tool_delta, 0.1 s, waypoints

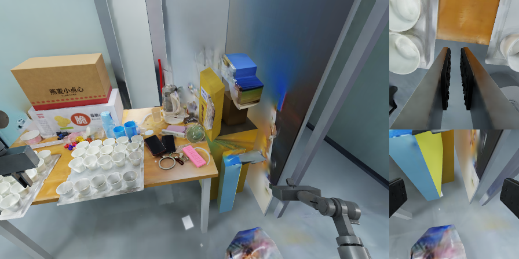R 424 790 561, -1 68 74, 100 1 0, 94. L -696 635 472, 1 100 0, 96 -1 30, 9. Base. Head 0 37. Camera 758, -1 61 79, 100 1 0

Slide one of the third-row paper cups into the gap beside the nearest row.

R499499500500500500500 L500500500500500500499 B528492474
